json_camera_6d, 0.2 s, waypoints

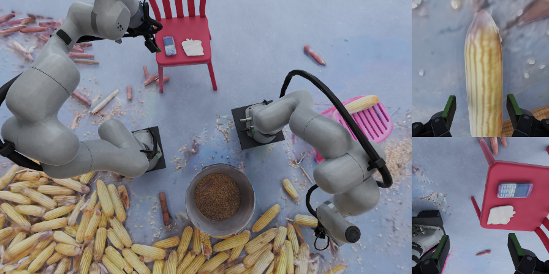R -204 -397 981, 25 14 96, -23 -95 20, 84. L 590 458 1282, -1 19 98, -15 97 -19, 77. Camera 1388, 0 -21 -98
{"right": {"position": [-0.204, -0.397, 0.981], "rotation": [-0.939, 0.274, 0.206, -0.233, -0.951, 0.204], "gripper": 0.084}, "left": {"position": [0.590, 0.458, 1.282], "rotation": [0.989, 0.147, -0.021, -0.148, 0.971, -0.187], "gripper": 0.077}}

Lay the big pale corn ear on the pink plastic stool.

{"right": {"position": [-0.204, -0.396, 0.982], "rotation": [-0.939, 0.275, 0.208, -0.234, -0.951, 0.200], "gripper": 0.084}, "left": {"position": [0.590, 0.466, 1.299], "rotation": [0.990, 0.137, -0.026, -0.139, 0.968, -0.207], "gripper": 0.076}}
